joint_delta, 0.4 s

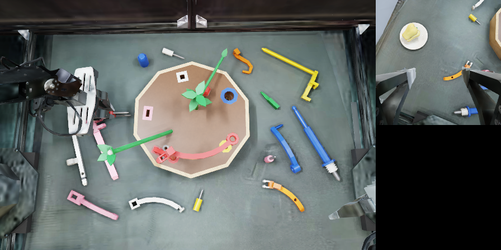R joints 15 -46 46 4 59 -8, -76 -245 217, -19 48 -86, 93 38 0, 62. L joints 44 3 44 -17 35 -124, 187 205 28, -2 -24 -97, -100 0 2, 7. Camera 2 5 718, 22 1 -98, -1 -100 -1

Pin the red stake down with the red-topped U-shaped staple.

R500500500500500500501 L502429468531595460493
